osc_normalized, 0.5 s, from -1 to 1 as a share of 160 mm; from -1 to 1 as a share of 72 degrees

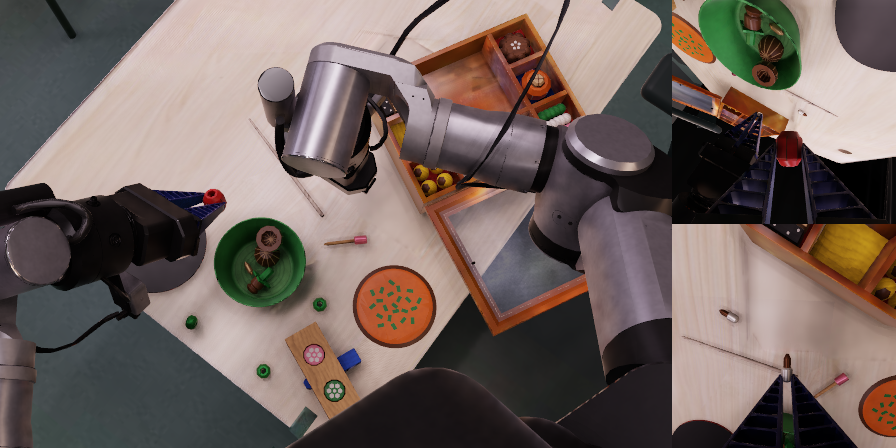R 438 -200 72, 12 -11 -99, -91 -42 -7, 10. L 469 -45 130, 2 -69 -72, 87 37 -34, 26. Camera 136 -16 1105, 23 -14 -96, -54 -84 0

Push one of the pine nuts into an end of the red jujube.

[0.125, 0.333, 0.326, 0.377, 0.100, -0.291, 1.00, 0.000, 0.000, 0.000, 0.000, 0.000, 0.000, 1.00]
